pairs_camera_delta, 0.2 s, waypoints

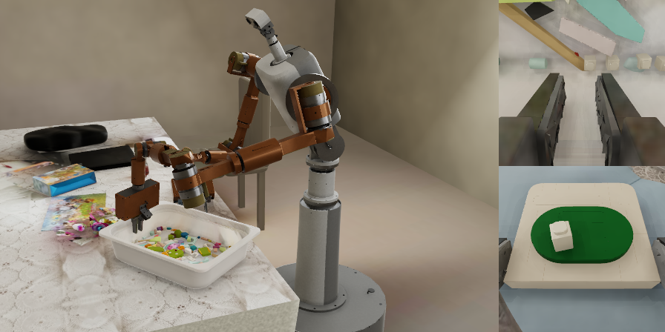R -195 176 1999, 19 81 -55, -97 8 -23, 63. L -372 207 1796, -9 91 41, -56 29 -77, 14. Base. Camera 871, 0 -94 -34

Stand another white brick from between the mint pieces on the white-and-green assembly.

R: position x=+0 y=+0 z=+0 grip=-6 | L: position x=-8 y=+27 z=-18 rotation rx=-0.9 ry=-1.4 rz=-1.0 grip=+1 | base forward=+0 left=+0 turn_left=+0.1
